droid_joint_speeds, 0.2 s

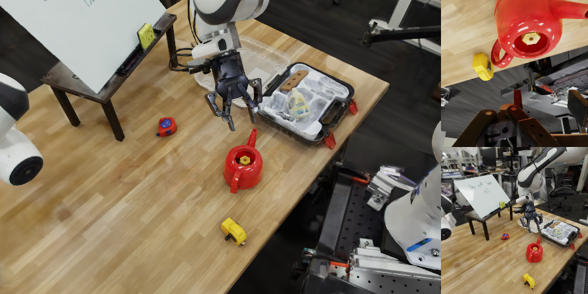R joints -56 36 45 -111 -2 100 -145, 447 -38 184, -51 46 -73, -68 -73 2, 50. Camera 283 457 807, 24 -53 -81, -91 -41 0

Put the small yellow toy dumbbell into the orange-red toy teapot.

[-0.01, -0.02, 0.00, -0.02, 0.02, 0.02, -0.02, 0.41]
